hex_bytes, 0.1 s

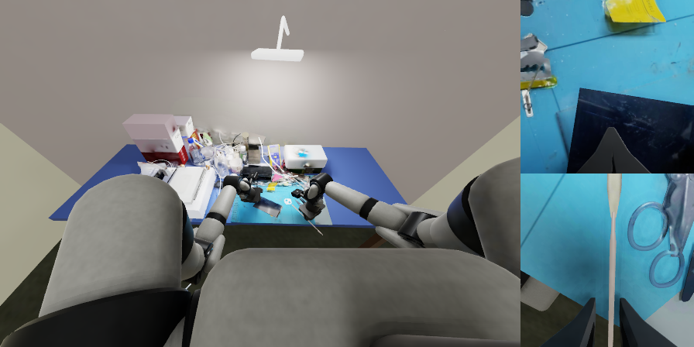R 218 670 365, -1 100 -1, 81 1 59, 15. L -6 664 469, 47 82 31, 87 -39 -30, 0. Base. Camera 698, 0 72 70, 100 0 0

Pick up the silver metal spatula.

7F58028287FB7F2801D1E800800800800800800FFF800800800
